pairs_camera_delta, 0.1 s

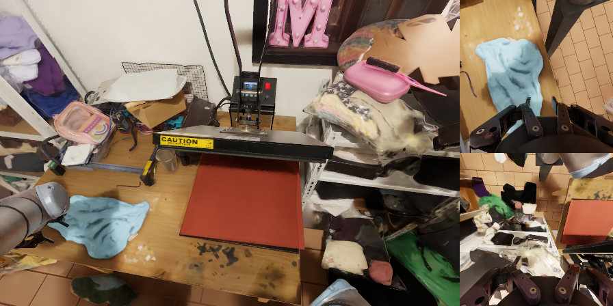R 414 -14 390, 11 18 98, -99 -6 12, 87. L -545 250 691, 6 61 79, -43 73 -53, 50. Camera 752, -5 -62 -78

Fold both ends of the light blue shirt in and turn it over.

L: position x=-1 y=-2 z=+0 rotation rx=+0.1 ry=+0.2 rz=+0.2 grip=+1
